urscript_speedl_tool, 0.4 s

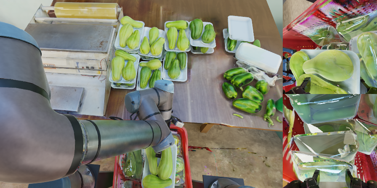R 24 781 -75, 21 70 69, -98 9 20, 53. L 49 747 86, -4 73 -68, 21 67 71, 87. Camera 752, -4 89 44, 100 5 0

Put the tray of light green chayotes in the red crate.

speedl(in_tool([0.007, 0.002, 0.007, 0.01, 0.00, 0.00]), a=5) # right
rq_move(102) # right
speedl(in_tool([0.003, 0.005, 0.008, 0.00, -0.03, 0.01]), a=5) # left
rq_move(1) # left
